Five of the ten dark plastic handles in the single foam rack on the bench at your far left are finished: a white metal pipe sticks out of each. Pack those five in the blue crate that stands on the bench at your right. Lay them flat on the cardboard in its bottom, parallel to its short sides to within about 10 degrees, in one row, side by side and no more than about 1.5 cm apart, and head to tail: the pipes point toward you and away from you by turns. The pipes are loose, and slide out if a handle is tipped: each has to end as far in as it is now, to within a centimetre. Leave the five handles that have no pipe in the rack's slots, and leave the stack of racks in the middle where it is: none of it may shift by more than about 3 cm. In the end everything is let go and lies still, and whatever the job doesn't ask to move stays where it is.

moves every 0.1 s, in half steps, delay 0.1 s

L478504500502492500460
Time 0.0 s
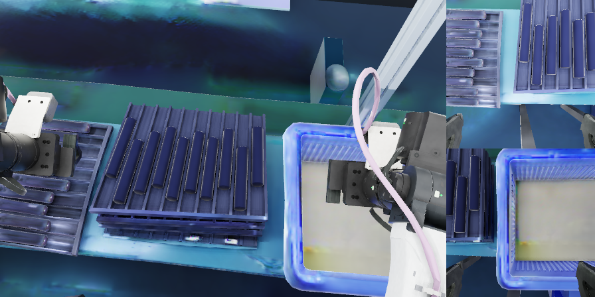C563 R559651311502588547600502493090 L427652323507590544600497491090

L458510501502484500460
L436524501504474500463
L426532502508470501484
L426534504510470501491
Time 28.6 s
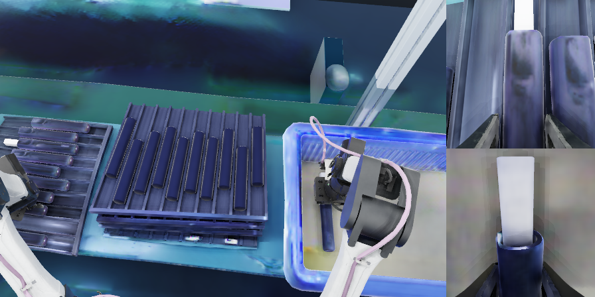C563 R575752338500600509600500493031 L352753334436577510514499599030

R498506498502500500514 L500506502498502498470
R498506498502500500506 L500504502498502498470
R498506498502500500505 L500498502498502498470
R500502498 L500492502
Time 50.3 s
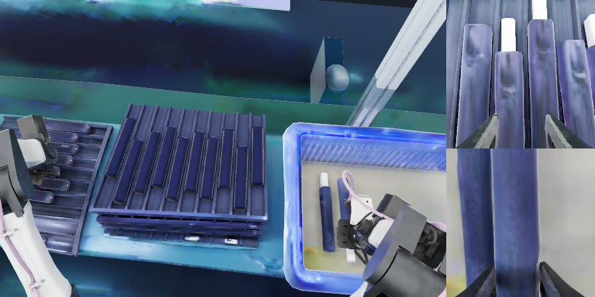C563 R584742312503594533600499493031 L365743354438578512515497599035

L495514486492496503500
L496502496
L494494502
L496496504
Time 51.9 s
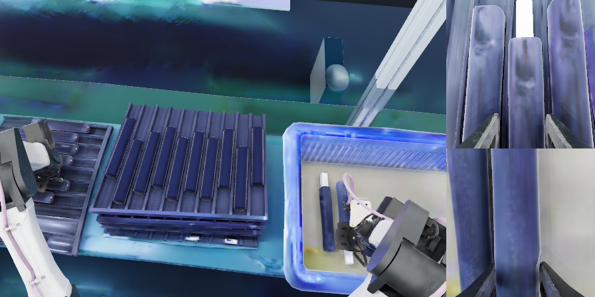C563 R584747312501595532600502492031 L365750351437578507514502599035

R500520502 L497516506
R500516502 L497516506
R500516500 L497516506
R498514498 L498512504
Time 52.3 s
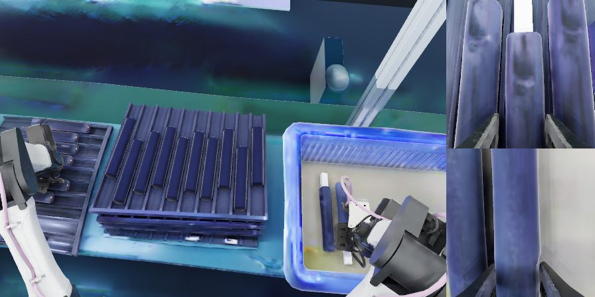C563 R584750312502594533600501492031 L365752352437578507514502599035

R498512498 L498510504
R498512498 L498508502
R496512496 L498508502
R496510496 L498506502502500500465
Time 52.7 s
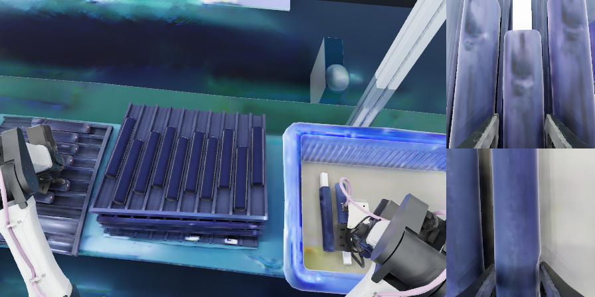C563 R584751312502594533600501492031 L365753352437577507514501599035

R496510496 L498506502502500500465
R496508496 L500506500502500500470
R496508496 L500506500502500500470
R496508494500500500514 L500500500502500500470
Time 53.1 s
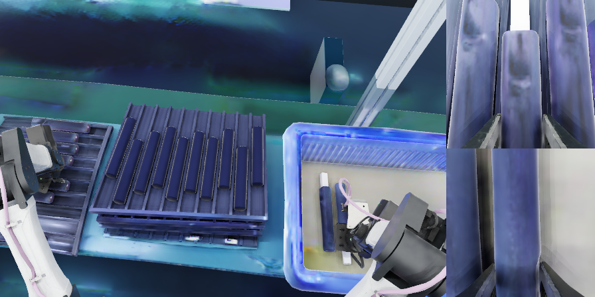C563 R585752313502594534600501492031 L365753352437577508513501599030

R496506494500500500506 L500494500
R495504492498500500505 L500484500
R495504492 L500472500
R497500490 L500452500
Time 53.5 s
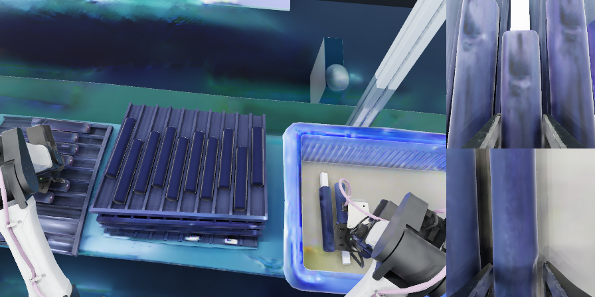C563 R585752313502594534600501492037 L365753352437577508513501599030

R497496490 L500434500
R499488490 L500420500
R501480492 L498412502
R503462494 L498422502
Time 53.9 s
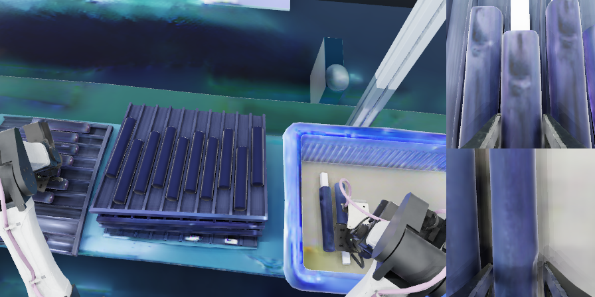C563 R585752312502594533600501491037 L365748352437577507513502599030

R510446499 L502436498
R512428503 L504456496
R510428501 L504466496
R504434496 L502468498
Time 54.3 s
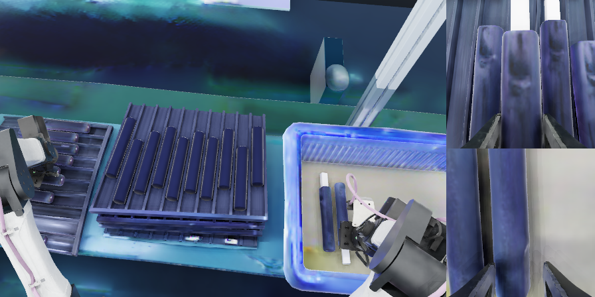C563 R586745313503594534600501491037 L364743352437577507513501599030

R497454490 L502466500
R495462490 L500466502
R493466493 L500470504
R498464496 L498480504
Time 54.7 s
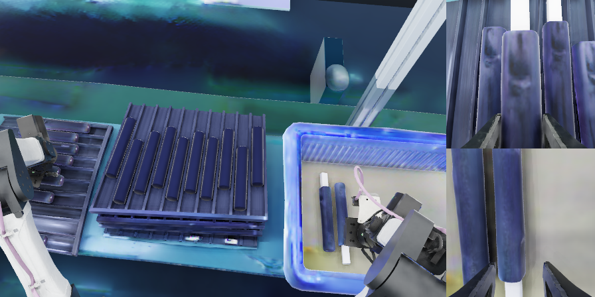C563 R587739312502594533600501491037 L365740352437577507513501599030

R500462500 L502494500
R500464500 L502504498
R500466500 L502506498
R500468500
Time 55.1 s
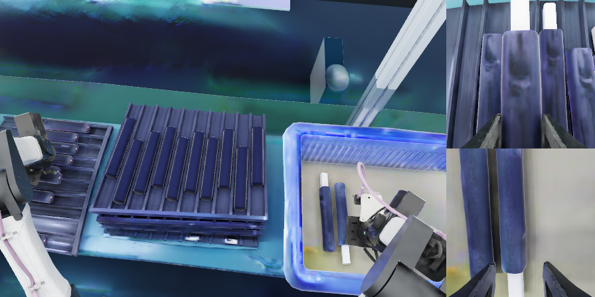C563 R586735312501595532600502491037 L364738352437577508513500599030

R502470500
R502474500
R502478502
R502482502
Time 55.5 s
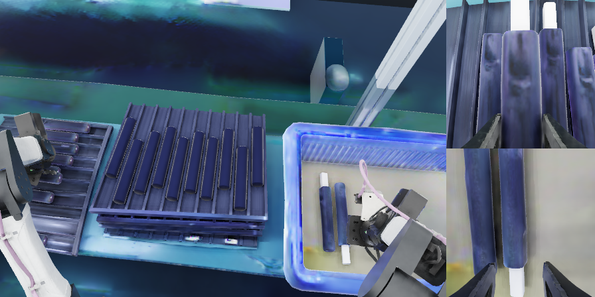C563 R586733311501595532600502491037 L365738352437577508513500599030

R502482504
R502482504
R504482504
R504486504
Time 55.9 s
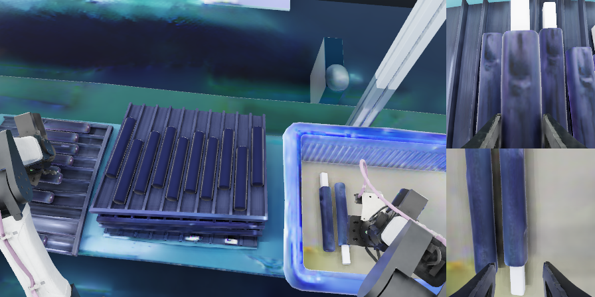C563 R586732311501595532600502491037 L365738352437577508513500599030

R502492502
hold
hold
hold
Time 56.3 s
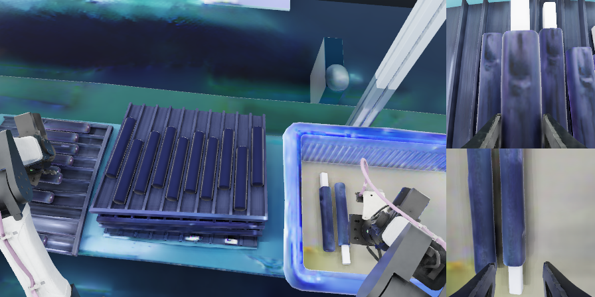C563 R586731312502594533600501492037 L365738352437577508513500599030

hold
R498480502 L502480502502506500490
R494460502 L506458501504514500490
R471434514500500504500 L526418502510528497490
R450418522497502508500 L545378506518540499490
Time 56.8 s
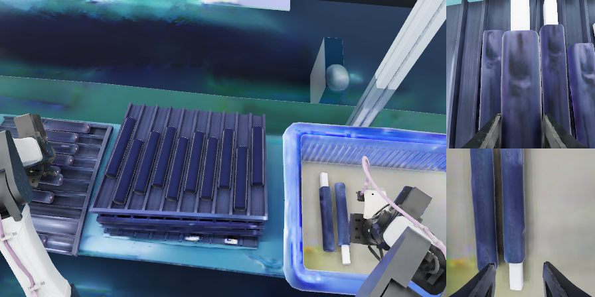C563 R587727312502594534600500492037 L366738351439578509516501599030

R430432524493502515525 L556370517524544498490
R421450517488504521525 L564386527524544498490
R422468506484508525514 L570414524518542497490
R422474506484510527500 L582438517512542495490
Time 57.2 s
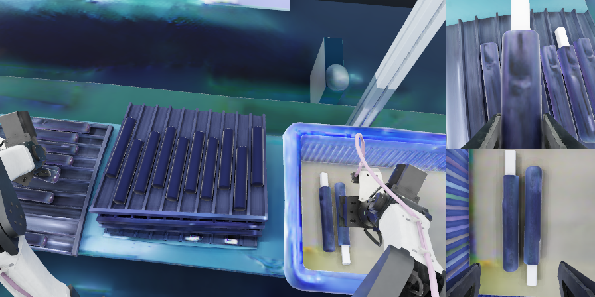C563 R578714318498594535600503495061 L372719350443577527532490594030

R423470512488508525500 L585442513512540495490
R423466518490508525500 L587438511514540495490
R421466521490508525500 L589438509514540495490
R422468523490508525500 L591442509513540493490
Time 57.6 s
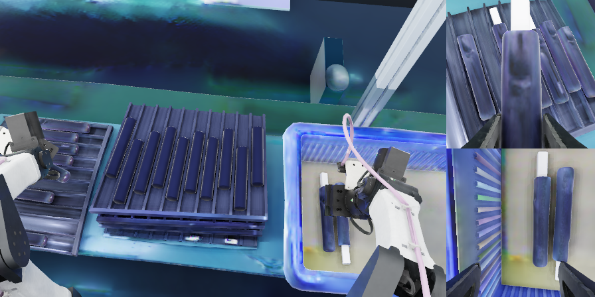C563 R566708322488595530599514495061 L386710351452576543550483585030

R421472521488508525500 L593448504511538493490
R419476521488508525500 L596454502511538491490
R419480521486506525500 L600460500509538491490
R419488521484506525500 L600462500509538489490
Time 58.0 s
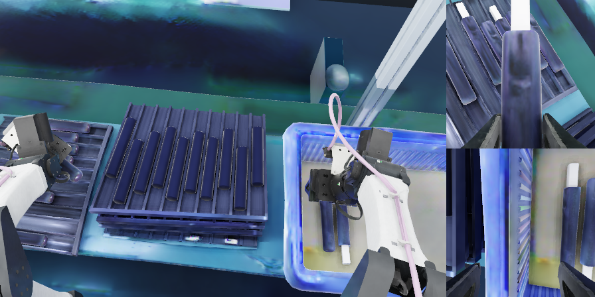C563 R556702327480594530597522495061 L398703351462575554561477575030

R420492523484506525500 L600466500509538489490
R420494523484506525500 L602468498509538489490
R420492523484506523500 L604470497509538489490
R420492525484506523500 L604474497509538489490
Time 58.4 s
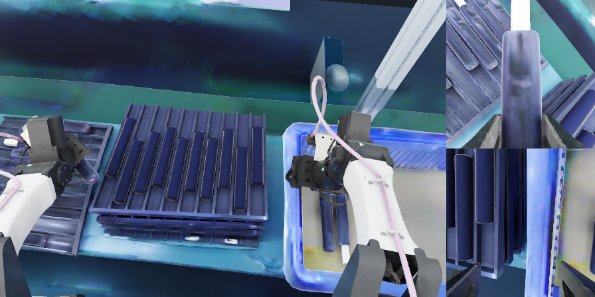C563 R542697332470592526595532495061 L414697350478574563573469561030

R420492525484506523500 L604476497509538489490
R420494525484504523500 L604478495509538489490
R420496527484504523500 L606480495509538487490
R418496527484504523500 L606480495509538487490
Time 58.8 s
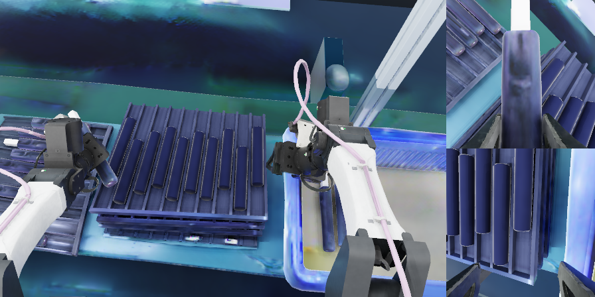C563 R531692337461589523591541495061 L430695349494573568580463547030

R418498527484504523500 L606482495509538487490
R418498527486504523500 L606486497511538485490
R418500529486502523500 L606486497511536485490
R418500529486502523500 L606484501513536483490
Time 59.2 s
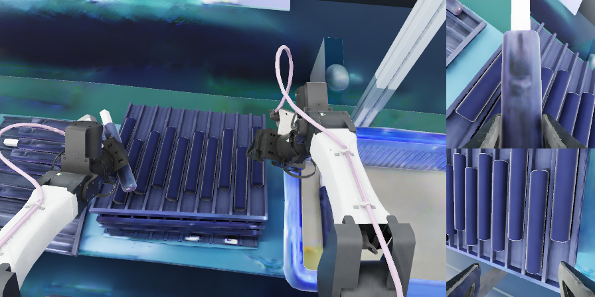C563 R519689342453586521587549495061 L444696347509573568585459533030

R416502531486502519500 L609482503515536483490
R416504531485502517500 L609488505512536481490
R416504531487502515500 L609496503510536481490
R442512521487504511500 L579498506509526485490
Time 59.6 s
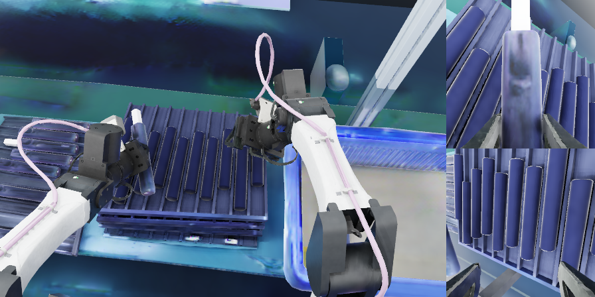C563 R506686347446582518583556495061 L459695347526570567586453517030

R446514521489506507500 L577496504509526485490
R448516522490506503500 L575494506509524485490
R444516527492504503500 L579498504507526485490
R448518522492504501500 L577498504507524485490
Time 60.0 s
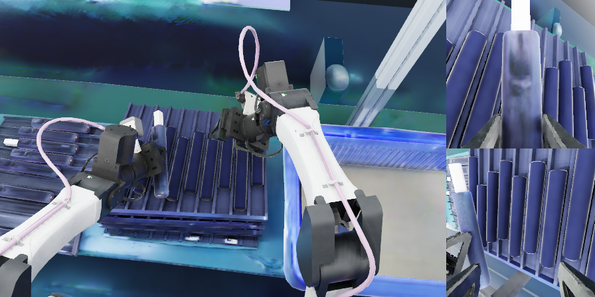C563 R500685350443581517581558494061 L467697346534569564586449509030

R460522521492504499500 L567490507509522485490
R470524521492506499500 L557484509511518485490
R475526518492506499500 L551480510511516487490
R479530514492504497500 L547480510511514487490
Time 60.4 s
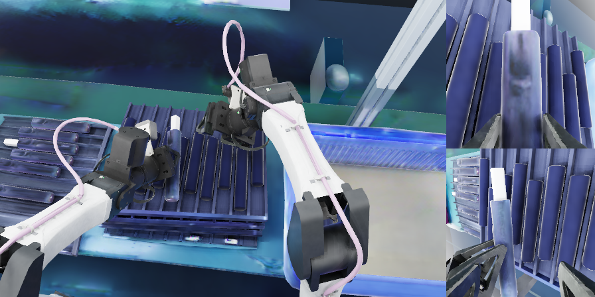C563 R493684352442580517580559494061 L475699345542568560584446502030

R481530512494504497500 L543482509509514489490
R481528512494504497500 L541482511509512489490
R481528512494504497500 L541482511509512489490
R481528516494504497500 L541480511509512489490
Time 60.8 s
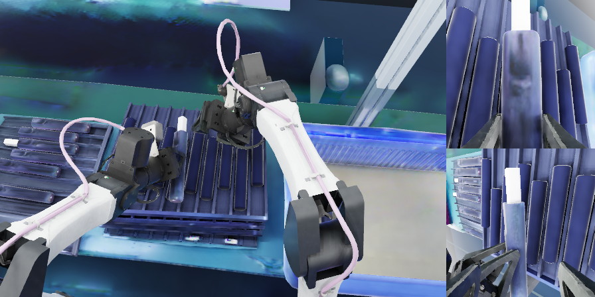C563 R490684353442580517580559493061 L477700345545567558583445499030

R485528513494504497500 L537476511509512489490
R491530509494504497500 L531474511509510491490
R495530506494502497500 L527472514511508491490
R495530506494502497500 L525472514511506491490
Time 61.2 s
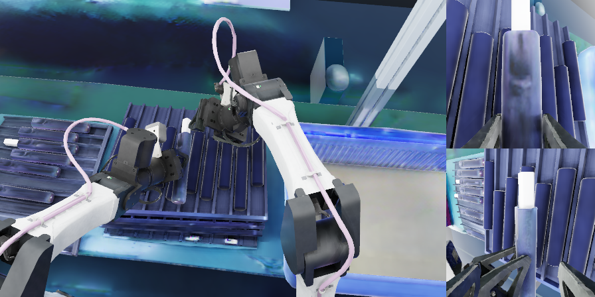C563 R489684354442580517580559493061 L479701344547567557583444498030

R495530506494502497500 L525472514511506491490
R495530506494502497500 L525474512509506491490
R496526504494502497500 L521476510507506493490
R498516502 L515482509506504496490
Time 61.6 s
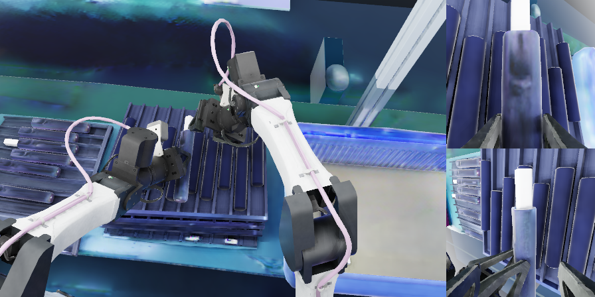C563 R489687354443581515581558491061 L481699345550564558581442495030

L506492505
hold
R500496502
R500496502
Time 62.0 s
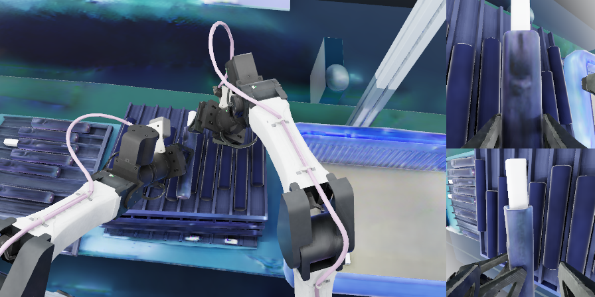C563 R489688355444582515581558490061 L482697346551563559580441493030

hold
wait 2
R492512503
R484524505502498500500
R477540508
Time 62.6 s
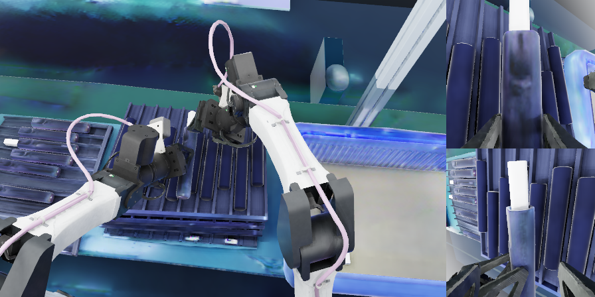C563 R488687355444581515581558491061 L482697346551563559580441493030

R473550508
R477554508
R487544507
R489534507
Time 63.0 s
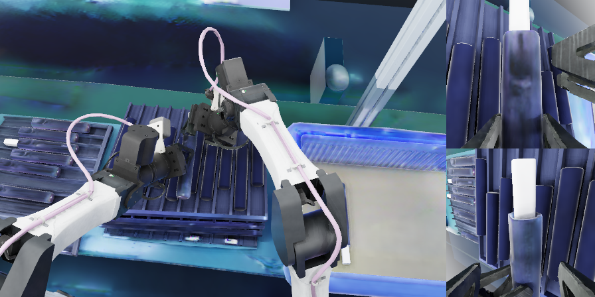C563 R484692356444581515581558492061 L482697346551563559580441493030

R491530507
R490532503
R490536501
R492534501
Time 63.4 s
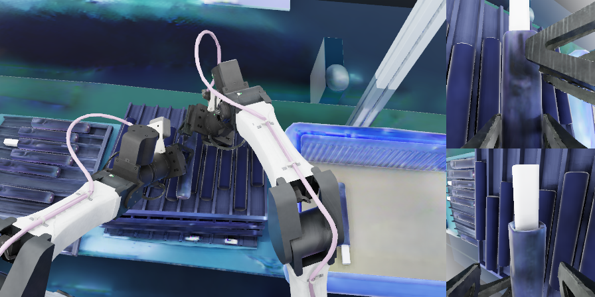C563 R482695357443581516581558493061 L482697346551563559580441493030

R494530500
R494528500
R496524498
R498524498
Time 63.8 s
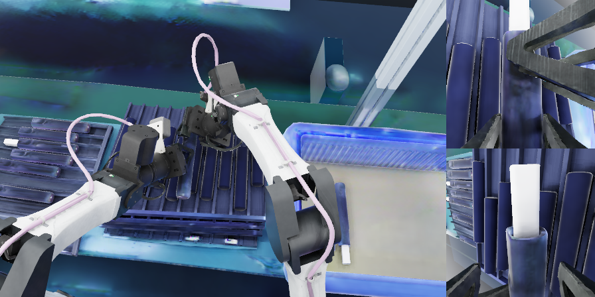C563 R481697358443581516581558493061 L482697346551563559580441493030

R500522496498500498495
R502522496498500498495
R502520496498500498490
R502520496498500498493
